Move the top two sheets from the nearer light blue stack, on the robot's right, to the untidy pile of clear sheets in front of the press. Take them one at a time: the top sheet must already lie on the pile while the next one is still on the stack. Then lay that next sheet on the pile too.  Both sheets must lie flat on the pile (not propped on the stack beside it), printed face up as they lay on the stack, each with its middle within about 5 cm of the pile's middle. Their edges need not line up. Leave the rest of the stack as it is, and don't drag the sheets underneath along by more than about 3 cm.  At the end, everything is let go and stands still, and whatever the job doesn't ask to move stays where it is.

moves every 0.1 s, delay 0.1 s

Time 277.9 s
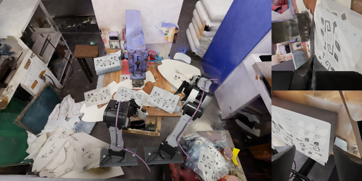C560 R572735370453584527572554456068 L493737367546542578488590459001

hold
hold
hold
hold
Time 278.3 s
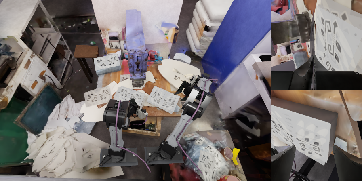C560 R572735370453584527572554456068 L493737367547542578488590459001

L500497502500500500520
L501494504500500500520
L500500501495500502516
L499503498491500504500
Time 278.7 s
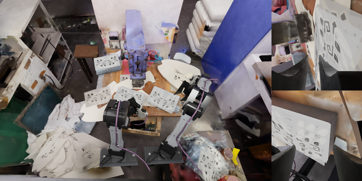C560 R572735370453584527572554456068 L493739367546544577487589456019

L499501498490500505500
L499499501491500505500
L499500501492499506505
L498501501491499506505
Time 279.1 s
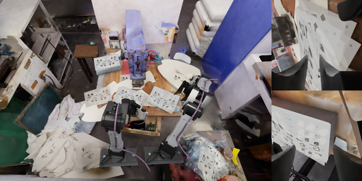C560 R572735370453584526572554456068 L492744364545558568483580442021

L495495493496499505500
L493489486
L491490477
L490495468
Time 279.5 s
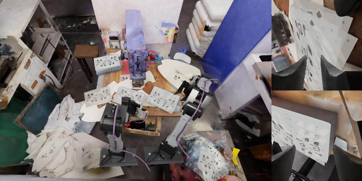C560 R572735370453584526572554456068 L491744363542565563480575437025

L490481472500500501509
L492466478502500500509
L498452492506500498515
L502453499507500498511
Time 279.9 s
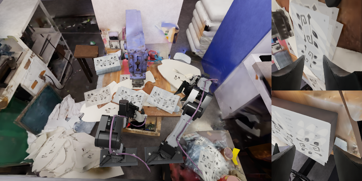C560 R572735370453584526572554456068 L488736356541565564480575437036

L502472500504500498506
L503481504504500499500
L502491501
L502493500
